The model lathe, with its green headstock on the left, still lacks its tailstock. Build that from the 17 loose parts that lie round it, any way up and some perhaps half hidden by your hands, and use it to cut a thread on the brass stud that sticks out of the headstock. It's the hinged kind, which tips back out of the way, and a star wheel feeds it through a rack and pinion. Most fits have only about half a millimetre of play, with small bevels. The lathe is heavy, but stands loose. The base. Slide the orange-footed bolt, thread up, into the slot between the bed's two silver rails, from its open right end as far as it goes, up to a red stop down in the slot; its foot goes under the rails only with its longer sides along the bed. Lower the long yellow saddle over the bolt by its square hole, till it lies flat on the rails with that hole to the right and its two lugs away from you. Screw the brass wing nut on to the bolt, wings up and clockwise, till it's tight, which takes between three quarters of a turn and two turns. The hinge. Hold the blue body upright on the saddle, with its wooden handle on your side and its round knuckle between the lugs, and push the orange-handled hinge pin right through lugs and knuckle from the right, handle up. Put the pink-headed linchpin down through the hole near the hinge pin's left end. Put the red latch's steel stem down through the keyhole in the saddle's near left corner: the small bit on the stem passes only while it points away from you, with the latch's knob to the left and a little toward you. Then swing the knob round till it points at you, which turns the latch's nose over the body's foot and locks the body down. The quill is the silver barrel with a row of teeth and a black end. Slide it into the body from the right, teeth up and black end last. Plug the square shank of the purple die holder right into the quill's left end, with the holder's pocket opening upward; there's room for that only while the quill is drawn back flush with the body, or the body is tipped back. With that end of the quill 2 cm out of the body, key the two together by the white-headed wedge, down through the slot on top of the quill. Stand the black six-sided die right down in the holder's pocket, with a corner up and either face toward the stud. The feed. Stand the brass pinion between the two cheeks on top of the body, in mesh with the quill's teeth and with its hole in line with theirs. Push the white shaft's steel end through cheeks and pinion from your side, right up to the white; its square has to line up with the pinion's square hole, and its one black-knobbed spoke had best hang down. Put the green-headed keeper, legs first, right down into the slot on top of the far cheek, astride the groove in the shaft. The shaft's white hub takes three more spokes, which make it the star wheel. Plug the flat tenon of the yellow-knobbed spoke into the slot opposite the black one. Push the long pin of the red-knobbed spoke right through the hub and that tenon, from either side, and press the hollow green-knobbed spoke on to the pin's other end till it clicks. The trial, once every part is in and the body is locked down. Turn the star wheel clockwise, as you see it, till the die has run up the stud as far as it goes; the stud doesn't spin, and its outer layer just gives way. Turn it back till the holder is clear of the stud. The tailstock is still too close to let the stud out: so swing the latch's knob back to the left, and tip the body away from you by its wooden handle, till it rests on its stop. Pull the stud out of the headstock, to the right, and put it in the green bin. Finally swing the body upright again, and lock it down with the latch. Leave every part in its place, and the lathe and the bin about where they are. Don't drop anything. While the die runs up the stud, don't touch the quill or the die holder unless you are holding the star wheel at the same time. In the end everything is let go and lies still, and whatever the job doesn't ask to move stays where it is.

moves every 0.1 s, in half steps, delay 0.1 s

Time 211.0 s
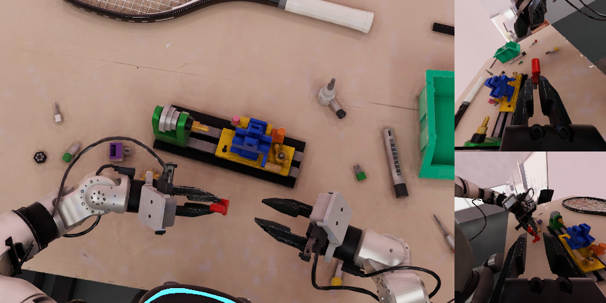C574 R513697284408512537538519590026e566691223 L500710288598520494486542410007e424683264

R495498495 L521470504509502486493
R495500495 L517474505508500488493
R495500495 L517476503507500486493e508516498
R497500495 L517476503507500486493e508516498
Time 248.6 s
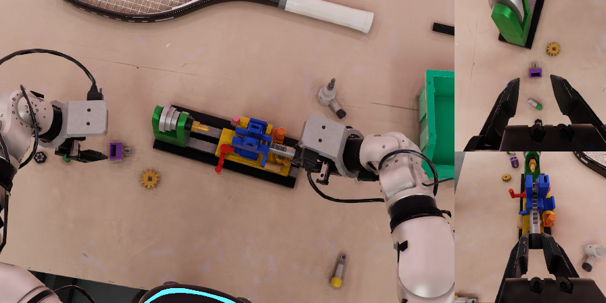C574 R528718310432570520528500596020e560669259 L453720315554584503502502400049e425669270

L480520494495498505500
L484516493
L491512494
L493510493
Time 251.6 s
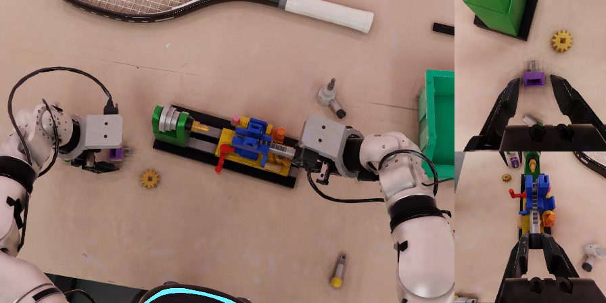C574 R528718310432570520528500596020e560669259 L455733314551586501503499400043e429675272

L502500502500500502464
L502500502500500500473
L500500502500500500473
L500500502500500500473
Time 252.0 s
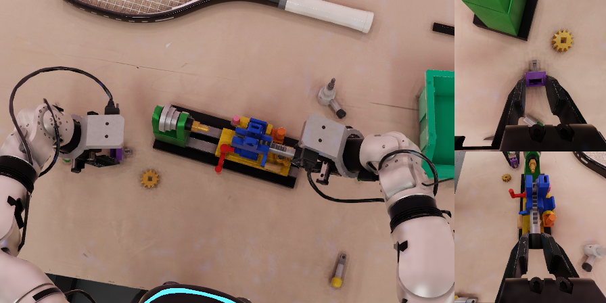C574 R528718310432570520528500596020e560669259 L455734314550586501503499400028e429676272

hold
hold
L500486500
L498474500
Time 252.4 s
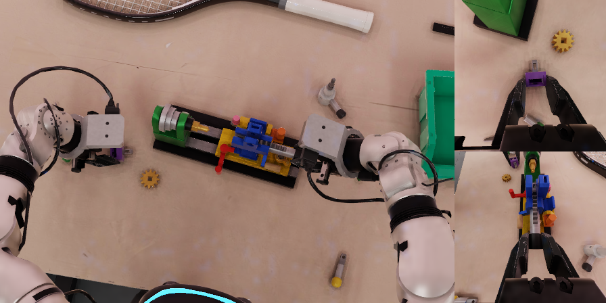C574 R528718310432570520528500596020e560669259 L455733314550586501503499400028e429675272

L496454501
L498440500
L529428484501506496490
L563424467501514494490
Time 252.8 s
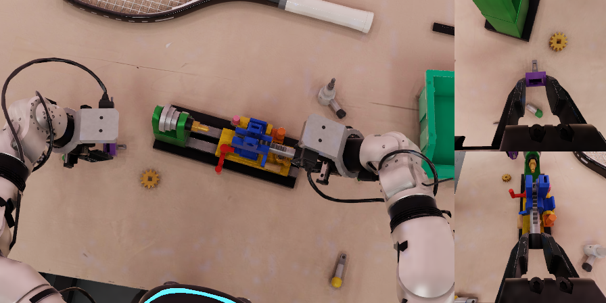C574 R528718310432570520528500596020e560669259 L454725314548588501502501400028e427670272

L583436467499520496490
L587448476499520496490
L583458485500518498490
L551472490500512498490
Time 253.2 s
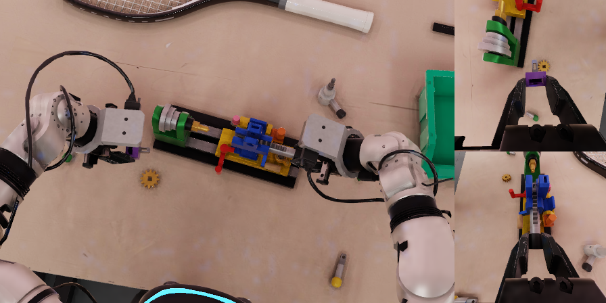C574 R528718310432570520528500596020e560669259 L468715310550587496490501400028e427666272

L553478500502512498490
L561478510502512498490
L579474517504516497490
L546482513502508500490
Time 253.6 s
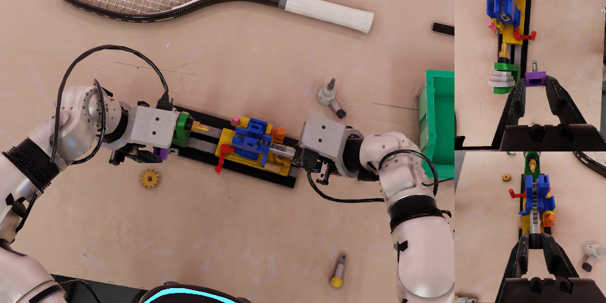C574 R528718310432570520528500596020e560669259 L478712310550586492482501402028e432666276

L545490520500508500490
L550492527502510500490
L564490532504514499490
L536492525502508500490
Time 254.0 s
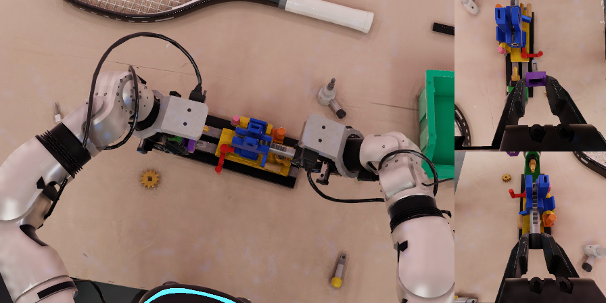C574 R528718310432570520528500596020e560669259 L490710313550586488474501404028e441667282

L529496525502506500490
L525498524
L529498523504506499490
L521496522
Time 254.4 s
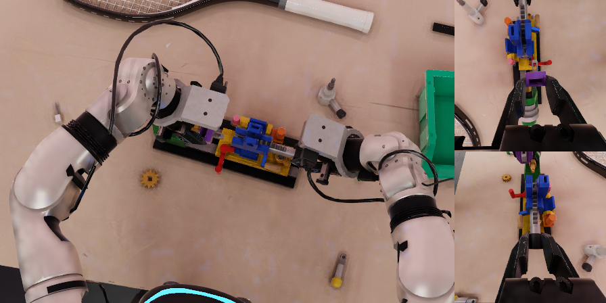C574 R528718310432570520528500596020e560669259 L494711316549586486471501404028e448668285

L518496519502506500490
L513494514
L508500509
L503506505
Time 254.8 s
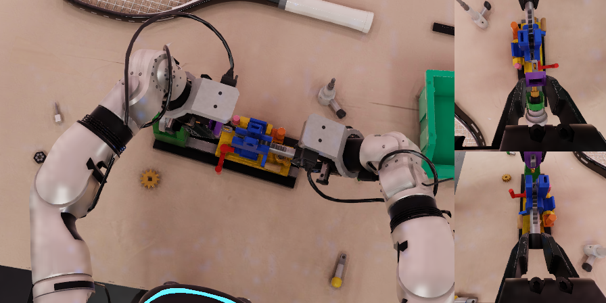C574 R528718310432570520528500596020e560669259 L497711319549586485469501405028e453668286

L504510501
L502514500
L502508500
hold
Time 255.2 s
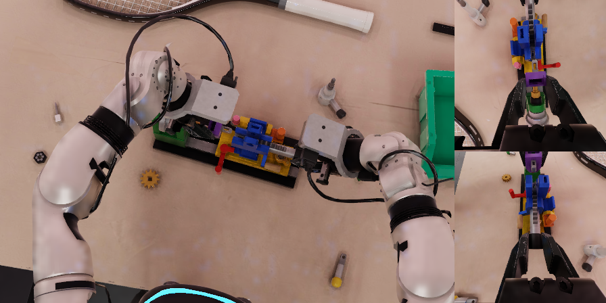C574 R528718310432570520528500596020e560669259 L497713319549586485469501405028e454669286

hold
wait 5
L502502502
L502506502498500500490
L502506502
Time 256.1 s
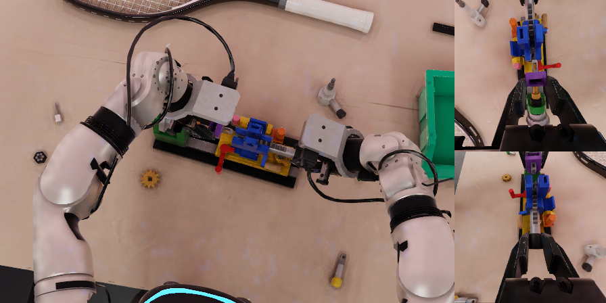C574 R528718310432570520528500596020e560669259 L498714319549586485468502405028e454669286

hold
L498504500
L498506498
L498508498
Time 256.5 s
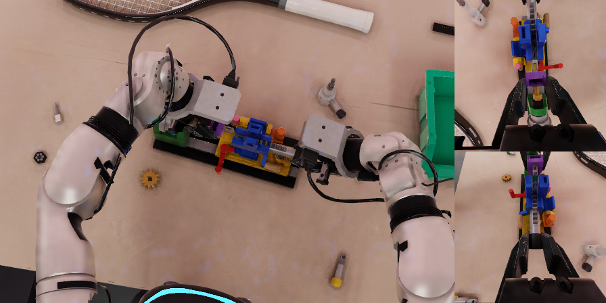C574 R528718310432570520528500596020e560669259 L498714319549586485468502405028e455670286

L498510498
L498510500
L498512500
L498512500
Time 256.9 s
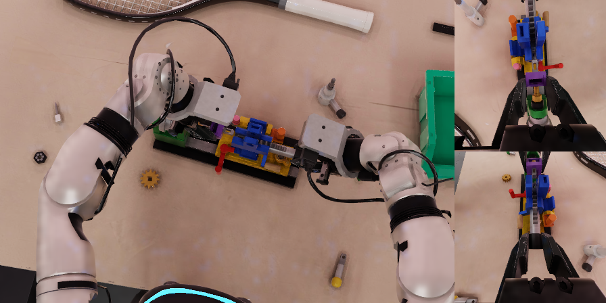C574 R528718310432570520528500596020e560669259 L498715319549586485468501405028e455670286

L498510498
L498510498
L498510498
L498510500
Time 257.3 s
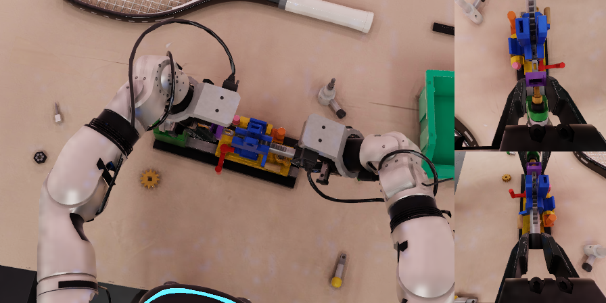C574 R528718310432570520528500596020e560669259 L498717319549586485468501405028e456671286

L498510500
L498512500
L498512498
L498508498
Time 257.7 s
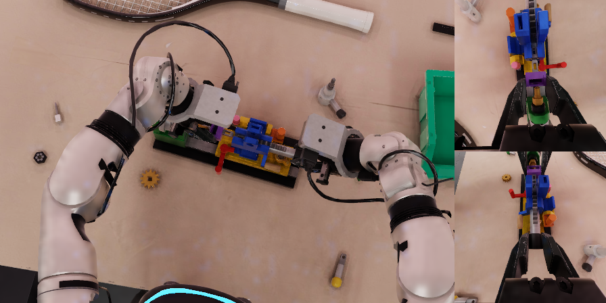C574 R528718310432570520528500596020e560669259 L498719319549586485468501405028e456672286

L498504498e502492502
Le502492502
hold
hold
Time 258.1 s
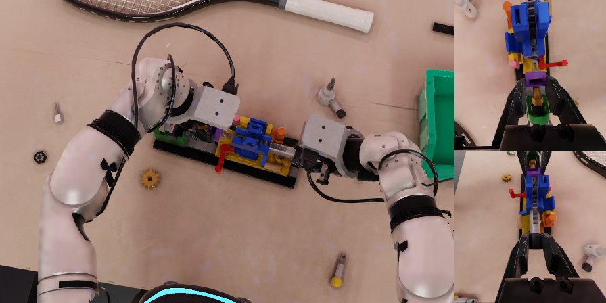C574 R528718310432570520528500596020e560669259 L497720319547587485468501405028e456671286

hold
hold
hold
hold
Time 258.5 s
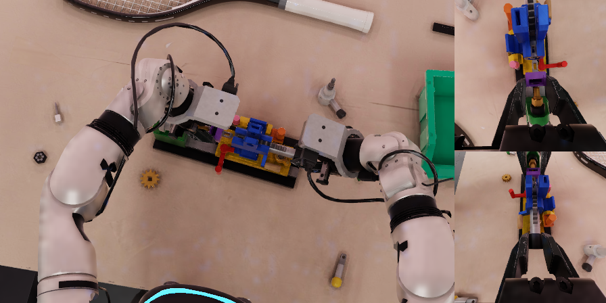C574 R528718310432570520528500596020e560669259 L497719319548586484468501405028e456671286

hold
hold
hold
L504498501
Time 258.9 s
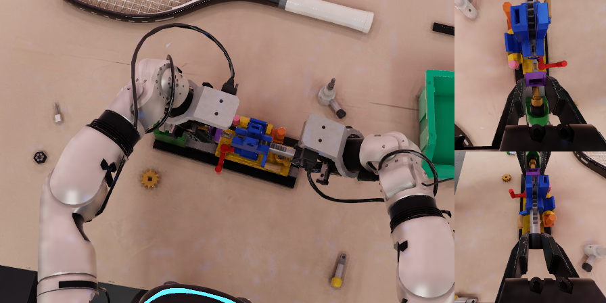C574 R528718310432570520528500596020e560669259 L497719319548586484468501405028e456671286

L506498501498500502490
L506500499
hold
L502502498
L504502497
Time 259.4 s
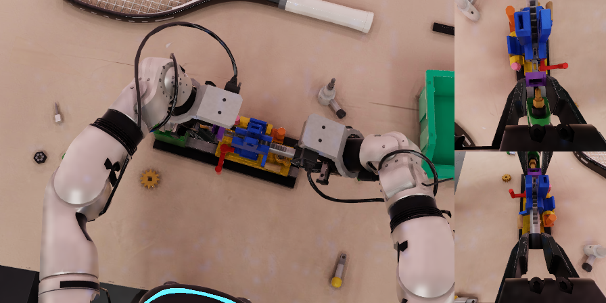C574 R528718310432570520528500596020e560669259 L498719319548586485468501405028e457671286

L505502497
L509500496
L509500496
L505500497
